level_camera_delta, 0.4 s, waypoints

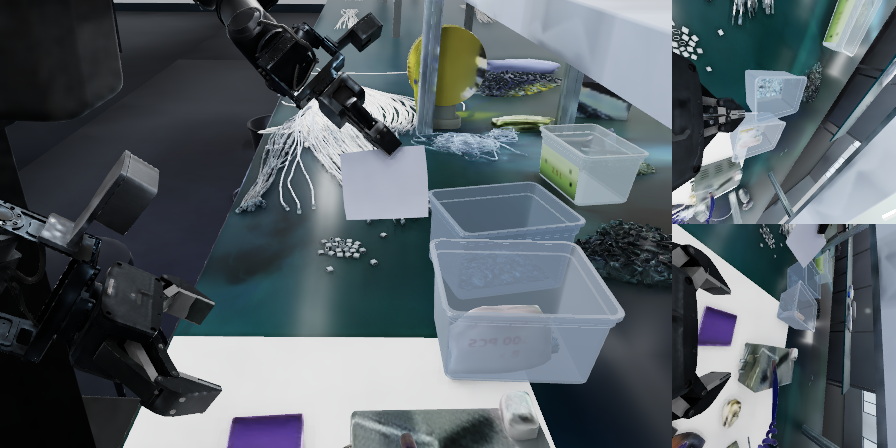R -100 338 386, 78 59 20, 23 2 -97, 107. L 80 287 806, 73 58 -37, -1 -53 -85, 1. Camera 507, 0 46 89, 100 0 0

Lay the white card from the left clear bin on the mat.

L377602493473524506499
